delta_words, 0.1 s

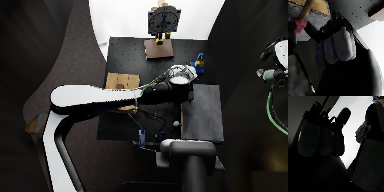R 386 552 323, -50 76 42, -24 34 -91, 29, tips 40 99 69, 43 47 77, 23 76 1, 39 72 -12, 53 71 -25. L 175 713 279, 65 69 -32, 11 33 94, 16, tips 34 -94 74, 36 -55 81, 15 -76 10, 30 -76 -4, 44 -76 -15. Camera 784, 0 93 36, 100 0 0

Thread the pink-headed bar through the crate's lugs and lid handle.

R right 3 tipaway 0 open 6t500499500i500501500l500500500 L left 2 away 1 tipaway 0 close 16
